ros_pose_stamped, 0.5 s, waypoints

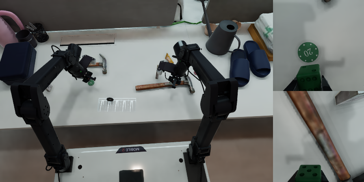R 360 -242 93, 6 15 -99, 91 -42 -1, 25. L 420 217 76, 21 -13 -97, -53 -85 0, 27. Camera -108 -36 842, 49 -1 -87, -6 -100 -2
right_pose: {position: {x: 0.3604, y: -0.2422, z: 0.0926}, orientation: {x: -0.839, y: -0.538, z: -0.069, w: 0.047}}
right_gripper: {position: 0.0248}
left_pose: {position: {x: 0.4199, y: 0.2167, z: 0.0759}, orientation: {x: 0.954, y: -0.275, z: 0.119, w: 0.035}}
left_gripper: {position: 0.0266}

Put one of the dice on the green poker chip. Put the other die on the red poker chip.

right_pose: {position: {x: 0.4422, y: -0.4013, z: 0.0827}, orientation: {x: -0.963, y: -0.256, z: -0.080, w: 0.025}}
right_gripper: {position: 0.0117}
left_pose: {position: {x: 0.4177, y: 0.2200, z: 0.0806}, orientation: {x: 0.954, y: -0.272, z: 0.122, w: 0.034}}
left_gripper: {position: 0.0118}
